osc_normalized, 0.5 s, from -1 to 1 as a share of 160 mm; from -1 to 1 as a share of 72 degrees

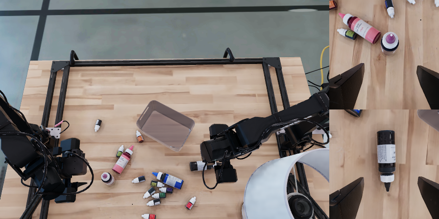R -83 -156 117, 0 23 -97, 100 5 1, 58. L -134 270 155, 3 -45 -89, -100 -4 -2, 58. Camera -305 11 1023, 41 0 -91, -2 -100 -1

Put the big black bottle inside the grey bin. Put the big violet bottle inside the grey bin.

[-0.017, 0.149, -0.440, 0.001, 0.000, 0.017, -0.45, -0.001, -0.228, -0.437, 0.001, 0.000, -0.001, -0.43]
